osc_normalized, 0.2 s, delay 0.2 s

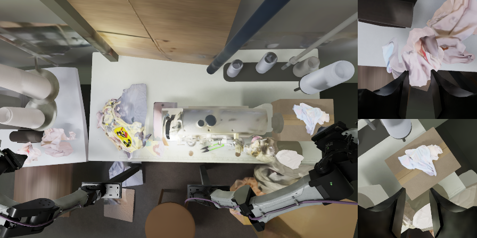R 307 -644 347, 64 -44 -63, -57 -82 -1, 37. L 185 578 181, 54 7 -84, 17 -99 3, 31. Camera 299 -195 1068, 7 7 -100, 1 -100 -7

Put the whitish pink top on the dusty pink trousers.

[0.000, 0.000, 0.000, 0.000, 0.000, 0.000, 0.17, 0.000, 0.022, -0.140, -0.013, 0.024, 0.010, 1.00]
